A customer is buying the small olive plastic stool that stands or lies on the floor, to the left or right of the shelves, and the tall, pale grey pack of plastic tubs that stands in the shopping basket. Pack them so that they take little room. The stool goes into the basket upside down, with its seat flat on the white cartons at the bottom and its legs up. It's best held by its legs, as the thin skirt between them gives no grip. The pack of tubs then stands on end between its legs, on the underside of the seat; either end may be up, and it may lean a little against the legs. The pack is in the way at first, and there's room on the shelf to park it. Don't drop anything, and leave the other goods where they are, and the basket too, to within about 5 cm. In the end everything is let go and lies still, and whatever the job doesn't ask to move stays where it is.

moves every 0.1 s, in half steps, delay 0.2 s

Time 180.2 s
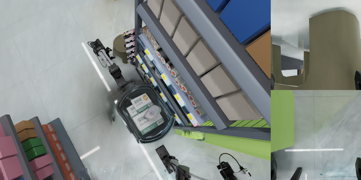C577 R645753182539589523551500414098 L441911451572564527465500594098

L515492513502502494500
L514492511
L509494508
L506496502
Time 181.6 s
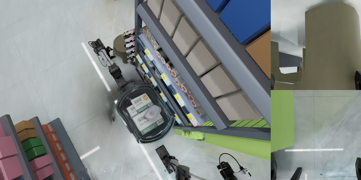C577 R645753182539589523551500414098 L444910454574562527466499594098

L516534537530524514500
L519540531530524514500
L520540519522518511500
L518538512516514508500
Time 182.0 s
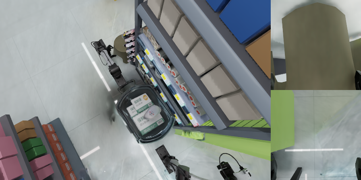C577 R645753182539589523551500414098 L446914460573562527476486596098

L505526509512508507500
L498518509508504506500
L495510503506502505500
L493506499506502505500
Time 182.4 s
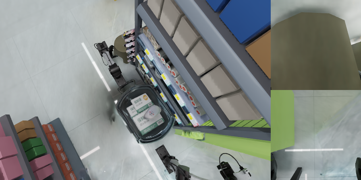C577 R645753182539589523551500414098 L450919461574562526481481596098

L494504492503500505500
L496504486
L495498481490496502500
L488488490486492504500
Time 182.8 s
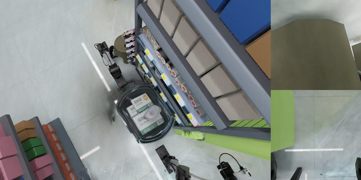C577 R645753182539589523551500414098 L452921459574561526481481596098

L481480498481490505500
L477478502476488504500
L475480502478488505500
L476482501481488505500
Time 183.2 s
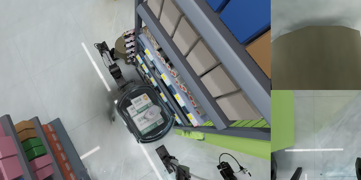C577 R645753182539589523551500414098 L454922454576561523478491597098

L475484502486490507500
L476486504491492508500
L474486510495494509500
L472488515500496510500
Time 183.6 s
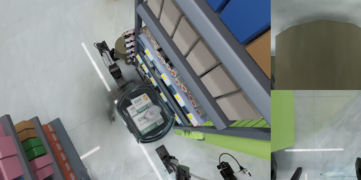C577 R645753182539589523551500414098 L455921451576561520474502596098

L472488518502498510500
L472488518502498510500
L472488518502498510500
L475488518502498510500
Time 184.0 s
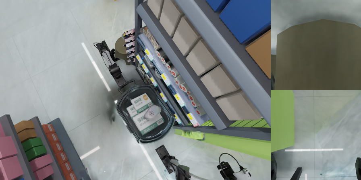C577 R645753182539589523551500414098 L455921451576562520473503596098

L478488518502498507500
L485492511
L491498505
L494500501
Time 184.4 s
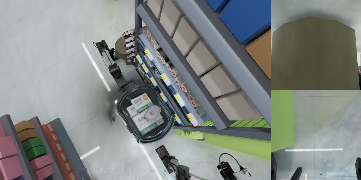C577 R645753182539589523551500414098 L453919453574564519473502596098

hold
hold
hold
hold
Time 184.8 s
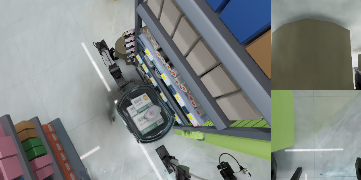C577 R645753182539589523551500414098 L452919453573565520472502596098

R488488505500502497500 L504500498503498497500
R476478514501504493500 L508498496504496495500
R450456523500508487500 L515496494501494493500
R428438534501512480500 L521492497500494490500
R403422542505516473500 L519488502499494492500
R386416546507520470500 L518486507501496493500
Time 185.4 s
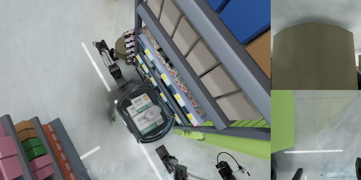C577 R639748186545586523549497413098 L453920452573564522470501595098

R374420546513520469500 L516486508501498493460
R372428542518518468500 L516490506499500494460
R380452538523512478500 L516492503499500494460
R388472538529506487500 L515492504501500496460
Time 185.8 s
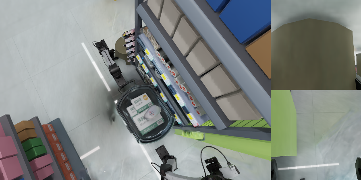C577 R618733195563573525545491411098 L453920452573564524468501595080

R411502533528500500500 L516492503499500494460
R430524528525498510500 L516492503
R446538525519496518500 L512492502
R454544524516494521500 L510492503
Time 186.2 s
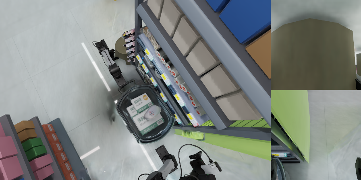C577 R601729203565565540553499415098 L453920452573564525468501595080

R459550521512496523500 L505486504501500498490
R457554524509492523500 L499480504504500501490
R456552528506492524500 L489468507506498505490
R459552528503494521500 L477456512510496510490
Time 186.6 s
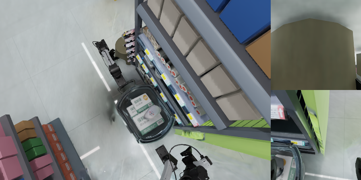C577 R590738210549569553565512425098 L454919452573564525467501594080

R459554537500496518500 L459436518513494519490
R459554544497498516500 L447420521516492524490
R452556564497502510500 L434404523520488529490
R445558589495502503500 L427398523521486531490
